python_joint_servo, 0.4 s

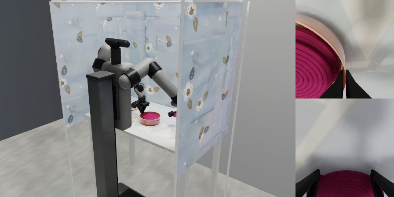R joints -20 48 -37 -99 -49 -16 -74, 427 -211 12, 0 -1 -100, 71 70 -1, 71. L joints -55 46 -82 -104 -52 -28 -56, 329 97 57, 1 -1 -100, 1 100 -1, 3. Camera -1073 -1116 852, 72 60 -34, 64 -77 0
right.servo_j([-0.356, 0.840, -0.646, -1.728, -0.852, -0.284, -1.296])
right.gripper.move(0.071)
left.servo_j([-0.955, 0.808, -1.438, -1.812, -0.907, -0.496, -0.977])
left.gripper.move(0.003)

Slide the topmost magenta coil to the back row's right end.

right.servo_j([-0.368, 0.845, -0.626, -1.698, -0.847, -0.308, -1.289])
right.gripper.move(0.072)
left.servo_j([-0.954, 0.806, -1.439, -1.815, -0.907, -0.494, -0.977])
left.gripper.move(0.000)
